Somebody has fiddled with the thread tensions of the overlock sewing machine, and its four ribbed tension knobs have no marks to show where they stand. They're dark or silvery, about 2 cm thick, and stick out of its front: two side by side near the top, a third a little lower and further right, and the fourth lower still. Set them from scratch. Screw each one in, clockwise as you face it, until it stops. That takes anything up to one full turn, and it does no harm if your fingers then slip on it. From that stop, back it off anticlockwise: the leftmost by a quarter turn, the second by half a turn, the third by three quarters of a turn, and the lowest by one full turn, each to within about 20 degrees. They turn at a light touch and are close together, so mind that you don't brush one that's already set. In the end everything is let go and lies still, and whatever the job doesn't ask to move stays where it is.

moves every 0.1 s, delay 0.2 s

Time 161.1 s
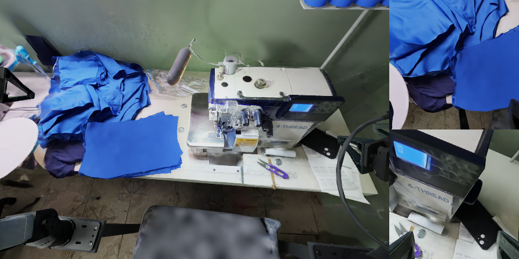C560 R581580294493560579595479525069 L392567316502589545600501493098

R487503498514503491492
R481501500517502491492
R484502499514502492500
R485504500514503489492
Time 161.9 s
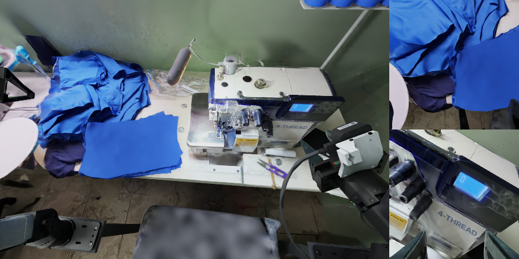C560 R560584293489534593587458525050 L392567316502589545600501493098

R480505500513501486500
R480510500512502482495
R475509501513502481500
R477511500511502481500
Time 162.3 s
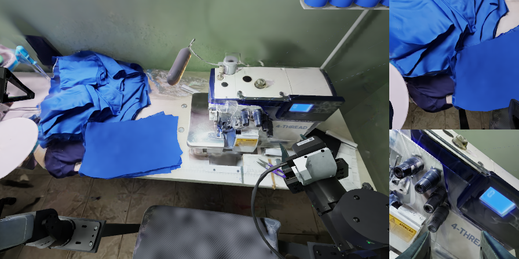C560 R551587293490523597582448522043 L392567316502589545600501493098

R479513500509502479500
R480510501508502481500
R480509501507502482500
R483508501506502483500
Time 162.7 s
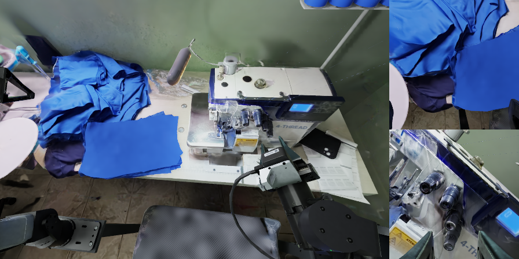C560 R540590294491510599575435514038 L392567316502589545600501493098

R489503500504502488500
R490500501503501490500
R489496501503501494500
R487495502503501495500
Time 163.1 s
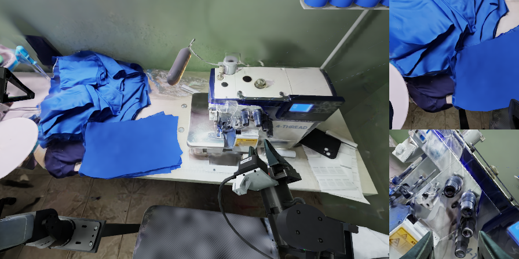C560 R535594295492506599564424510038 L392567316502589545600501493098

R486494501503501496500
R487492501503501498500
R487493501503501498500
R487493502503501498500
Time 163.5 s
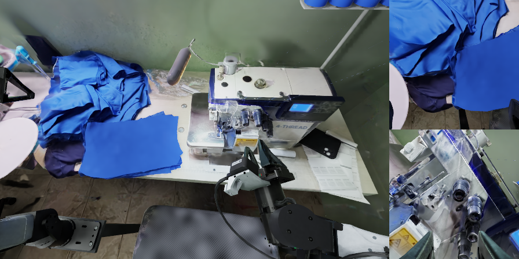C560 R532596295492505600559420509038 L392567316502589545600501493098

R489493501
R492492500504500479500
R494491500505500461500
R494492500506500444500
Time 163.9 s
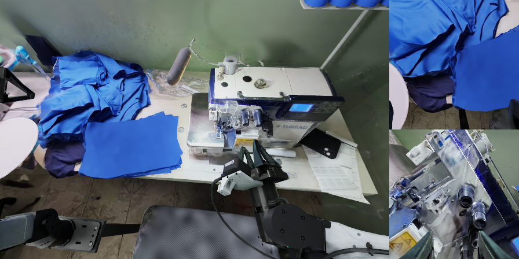C560 R530596296492503600556417507038 L392567316502589545600501493098

R495492500507500436500
R494492500507500432500
R495492500507500431500
R495492500505500451500
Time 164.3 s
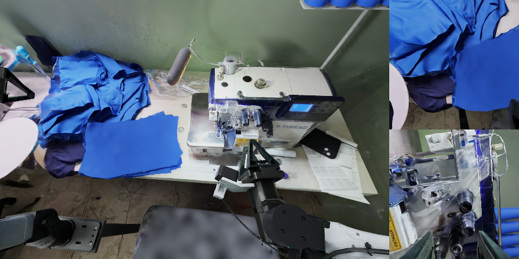C560 R530596296492503600504400503038 L392567316502589545600501493098

R495492500504500471500
R495492500503500487500
R495492500502500494500
R495493500
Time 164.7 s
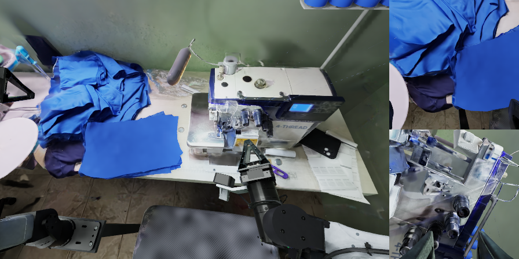C560 R530596296492503600459409499038 L392567316502589545600501493098

R495494500
R495494500
R497496500
R499498500
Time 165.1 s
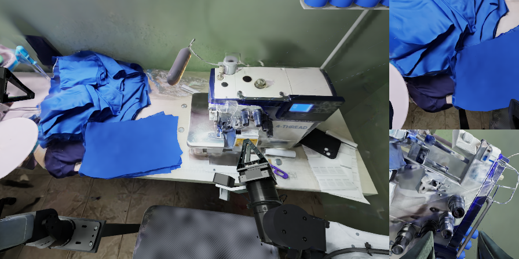C560 R529595296492502600454411498038 L392567316502589545600501493098

hold
hold
R500499508500503502500
R501498515500506502500
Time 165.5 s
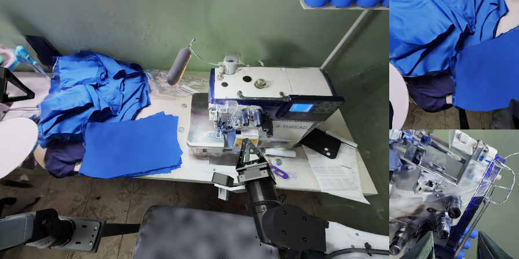C560 R528594296492501600454411498038 L392567316502589545600501493098

R502498523501509503500
R506498527501510503500
R507498525501509503500
R507498516501506502500
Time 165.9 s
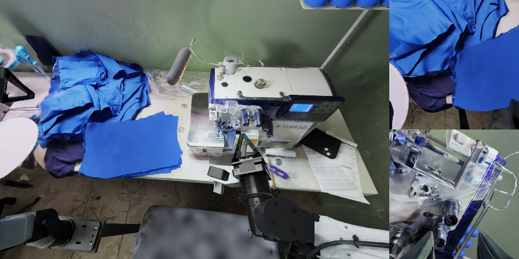C560 R527593299496501600455411499038 L392567316502589545600501493098

R506498513501505502500
R505499513500504501500
R505499514500504501500
R505499513500504502500
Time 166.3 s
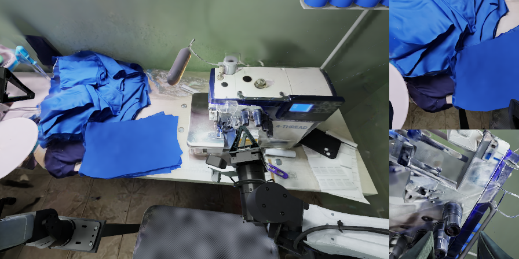C560 R528593305503500600456410501038 L392567316502589545600501493098

R505501512500503501500
R505501511500503501500
R505501509500503501495
R503500507500502502495
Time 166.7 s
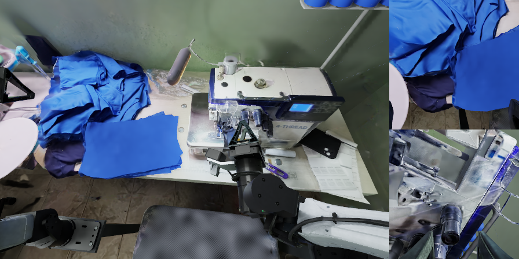C560 R528592308506500600457410503038 L392567316502589545600501493098

R504501505500502501494
R504501505500501501494
R505501505500501501494
R504501505500501502494
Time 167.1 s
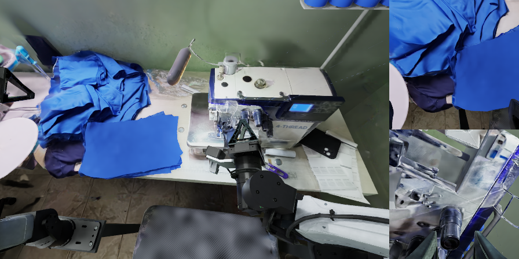C560 R528592309507500600457410503031 L392567316502589545600501493098

R503501503500501501494
R501501502500500501494
R500501503500500501494
R500500504500501501494
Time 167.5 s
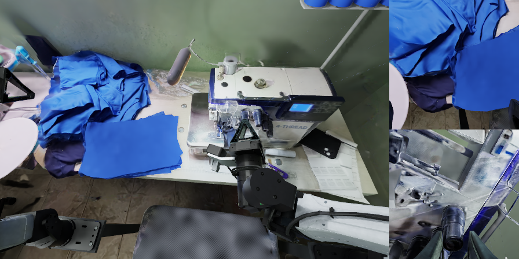C560 R529593310509500600457410504022 L392567316502589545600501493098

R499500503500500501494
R499500503500500500494
R499500503500500500495
R499500503500500500507
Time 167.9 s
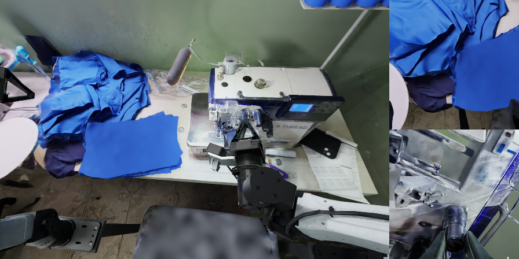C560 R529593310509500600458409504018 L392567316502589545600501493098

R499500503
R499500503
R499500503
R499500503
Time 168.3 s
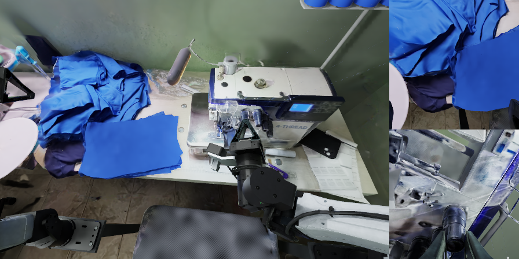C560 R529593310509500600458409504018 L392567316502589545600501493098

R499500503502500523500
R500500503505500546500
R499500503506500564500
R499500503507499573500
R500500503507499578500
R500500500500500500500
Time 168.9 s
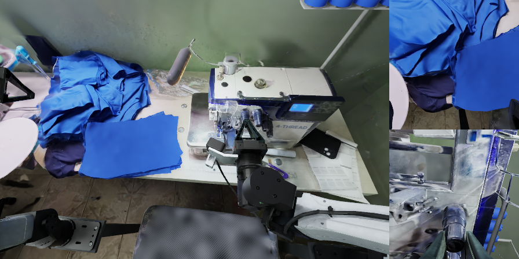C560 R529593310510500600497400500018 L392567316502589545600501493098

R500500500500500500500
R500500500499500493500
hold
hold
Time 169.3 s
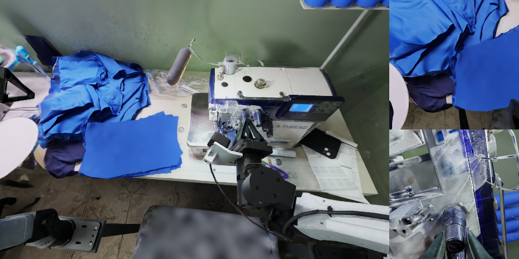C560 R529593311510500600523403498018 L392567316502589545600501493098

R500500500501499507509
R500500500501498513500
R500500500503498534500
R500500500505498553500
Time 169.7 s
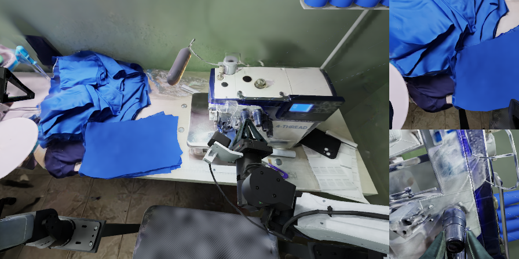C560 R529593311510500600526404497018 L392567316502589545600501493098

R500500500506498567500
R500501500506498574500
R501501500505499556500
R500501500503499535500
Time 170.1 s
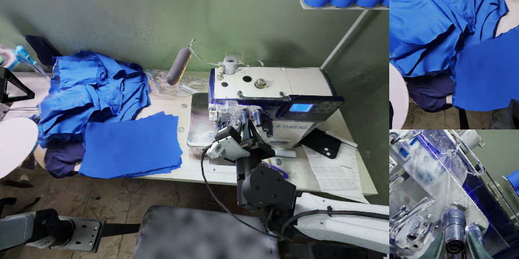C560 R529593311510500600568427493018 L392567316502589545600501493098

R500501500499499495500
R500501500497499465500
R500501500495500443500
R500501500494500430500
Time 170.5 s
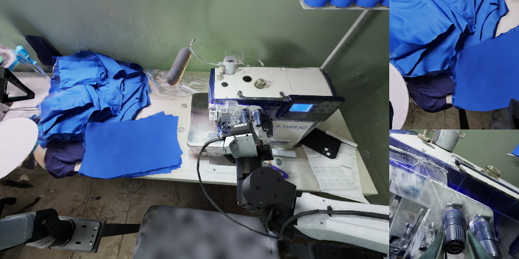C560 R529593311510500600588453491018 L392567316502589545600501493098

R500501500493500425500
R500501500493500422500
R501501500493500421500
R501501500493500420500
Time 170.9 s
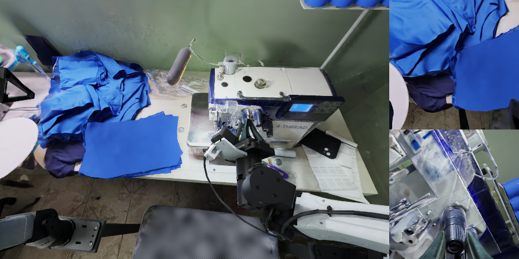C560 R529593311510500600539408496018 L392567316502589545600501493098

R501500502494500435500
R501500503496501451500
R501500503497500469500
R501500503498500482500
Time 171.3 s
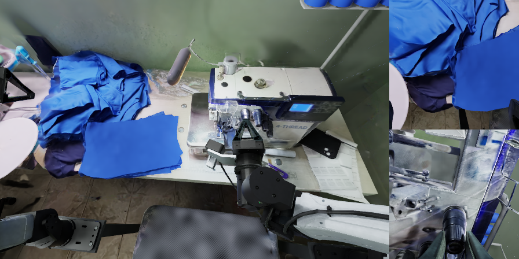C560 R529593311510500600472404503018 L392567316502589545600501493098

R501499503499500490500
R501499503500500494500
R501499503500500495500
R501500503500500496500
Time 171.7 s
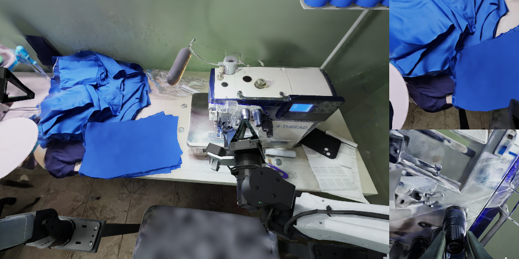C560 R529593311510500600456410504018 L392567316502589545600501493098

R501500503
R501500503
R500500496500498498514
R499500489500496498510
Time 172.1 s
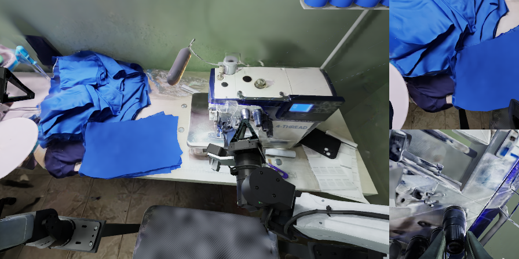C560 R529593311510500600454411504018 L392567316502589545600501493098

R499500485500495498500
R500500482499494498500
R507497483500495504500
R516494485501496511500
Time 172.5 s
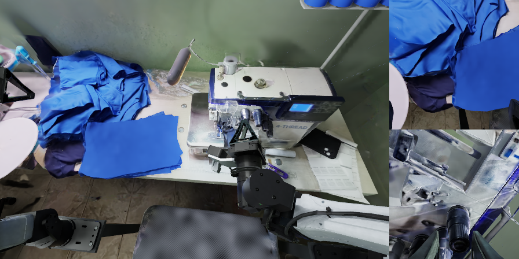C560 R529594309509500600452412504029 L392567316502589545600501493098

R521496489501497516500
R521496492502497518500
R515495495502497515500
R511496497501497511509
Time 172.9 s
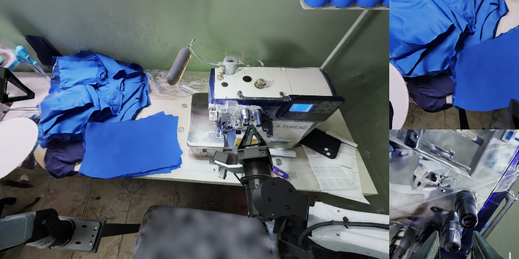C560 R533594306507501600457410504029 L392567316502589545600501493098

R508496498501497508509
R506496497502497523505
R505497497502497538500
R504497497503497552500
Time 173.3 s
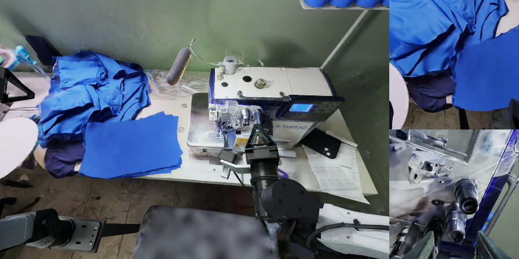C560 R536594306506501600470405502037 L392567316502589545600501493098

R504496497503498559500
R504497501503499549500
R505497505502500537500
R504496507502501526500
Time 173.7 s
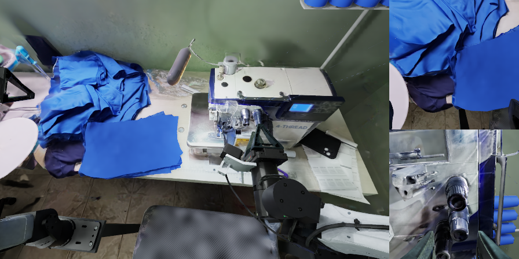C560 R536594306505501600508400500037 L392567316502589545600501493098

R501496505502500517500
R499496505501500511500
R498497507501500506500
R498498506501500504495
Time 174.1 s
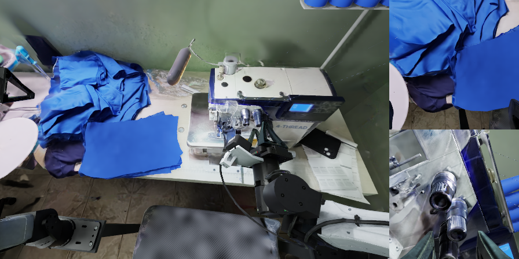C560 R538594308508500600539408497037 L392567316502589545600501493098

R497499503501499502495
R497498501501499502494
R497497501501499502494
R497497501501499501494
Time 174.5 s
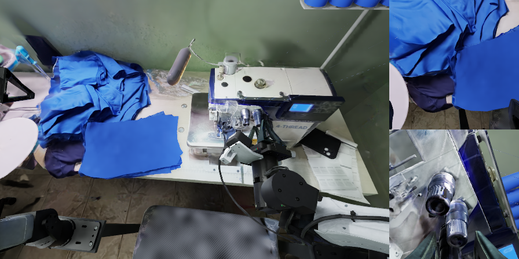C560 R538594309510500600542409496032 L392567316502589545600501493098

R498497501500499501494
R498498501500499501494
R499498500500499501494
R499498502500499501494
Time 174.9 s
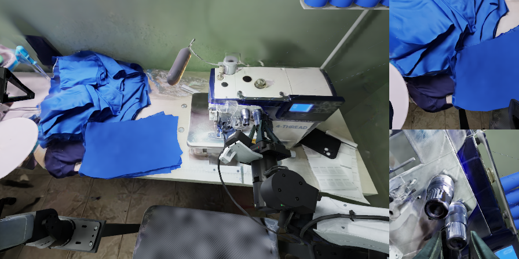C560 R538593309510500600542409496025 L392567316502589545600501493098

R499499503500500500494
R499500503500499499494
R499500503500499499495
R499500503500499499495
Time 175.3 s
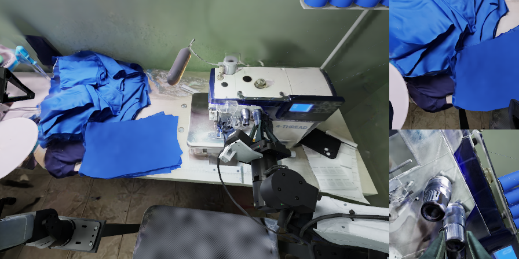C560 R538593310510500599543410495018 L392567316502589545600501493098

R499500503500499499507
R499500503
R499500503
R499500503
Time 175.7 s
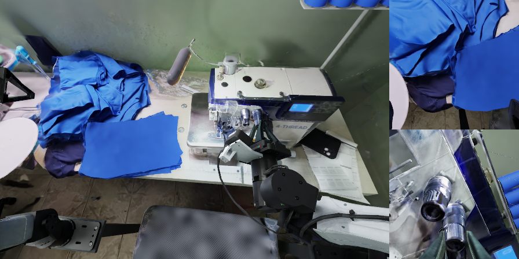C560 R538593310510500599543410495018 L392567316502589545600501493098

R499500503
R499500503502499522500
R499500503504499544500
R499500503506498563500
R499500503507498572500
R499500503507498577500
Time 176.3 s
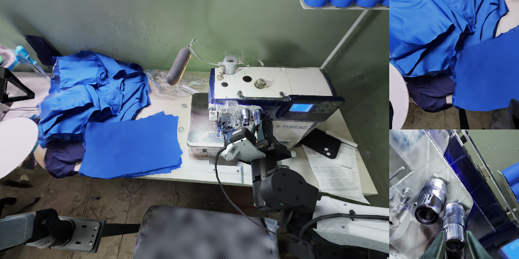C560 R538593310510500599556418494018 L392568316502589545600501493098

R499500503507498579500
R499500503507499580500
R500500503507499581500
R500499503507499581500
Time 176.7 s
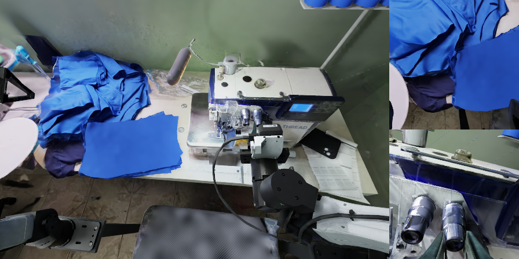C560 R538593310510500600598485490018 L392568316502589545600501493098

R500499503507499580500
R500500503507499580500
R500500503507499580500
R501500503507499580500
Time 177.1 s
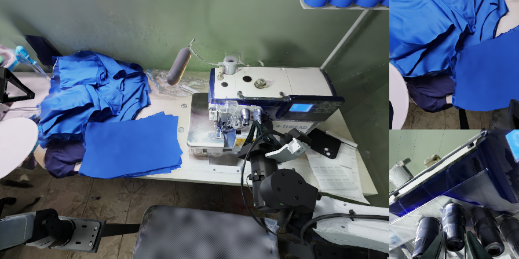C560 R537593310509500600580560492018 L392568316502589545600501493098

R501500503507499579500
R501500502507499579500
R501500503507499579500
R501501503505499557500
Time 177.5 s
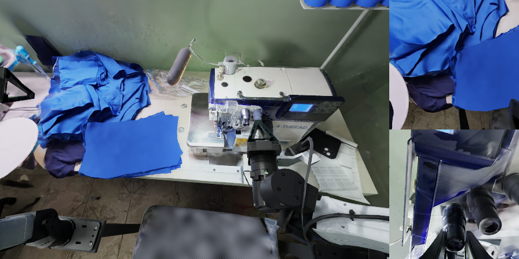C560 R537593310509500600513599499018 L392568316502589545600501493098

R501501503503500534500
R501501502501500516500
R501501503500500507500
R501501503
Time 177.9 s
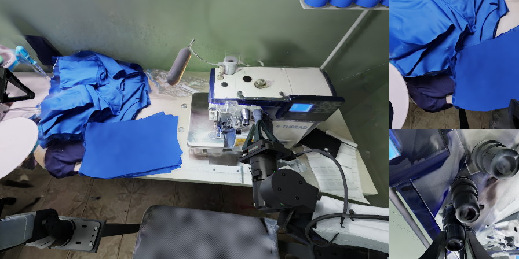C560 R537593310509500600459591504018 L392568316502589545600501493098

R501501503
R501501503
R501501502
R500501496500498498514
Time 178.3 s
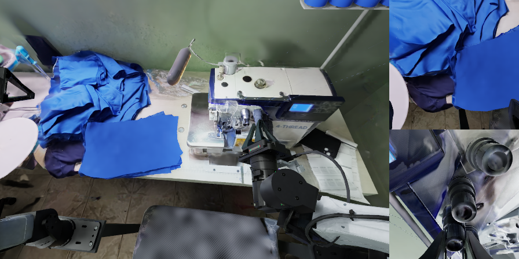C560 R537593310509500600454589505018 L392568316502589545600501493098

R499501489499496498510
R500502485499495497500
R502502482499495497500
R502502485498497474500
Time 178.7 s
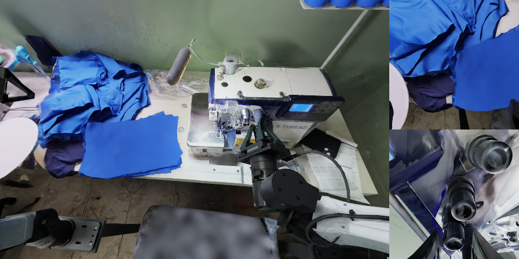C560 R537592310508500600453588504030 L392568316502589545600501493098

R502502490498498451500
R503502493497499432500
R503503493497500422500
R503502494496500417500
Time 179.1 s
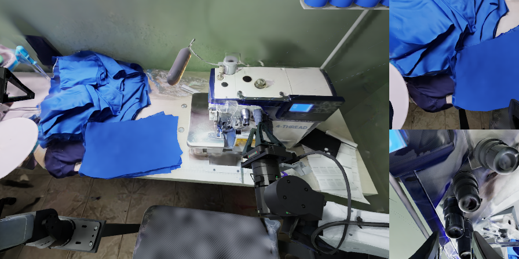C560 R536592307505500600475597502029 L392568316502589545600501493098

R503503494496500415500
R503503493496500414500
R503502494497500414500
R504502494497500413500
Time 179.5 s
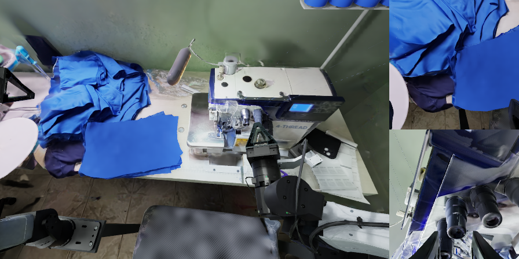C560 R536593307505500600547588498029 L392568316502589545600501493098

R503502494496500413500
R503503494496500412500
R503502494496500413500
R503501494497500413509
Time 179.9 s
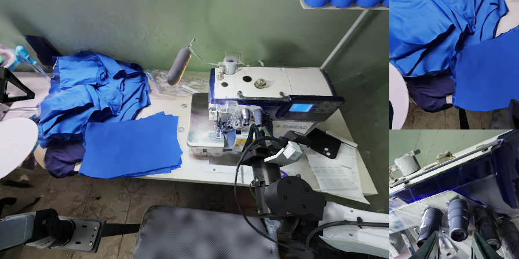C560 R537593307505500600593537495029 L392568316502589545600501493098

R503501494497500414509
R503501494497500414505
R503502494497500414500
R504502498497501433500
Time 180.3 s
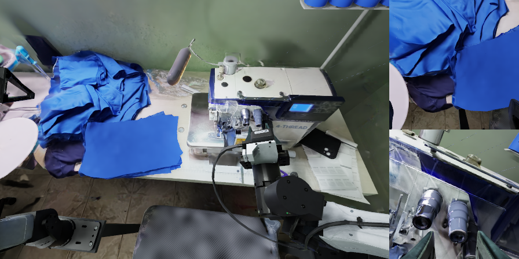C560 R537593307505500600586448496037 L392568316502589545600501493098

R504502502497502452500
R504502504498503468500
R503502504498502479500
R502501506499503487500
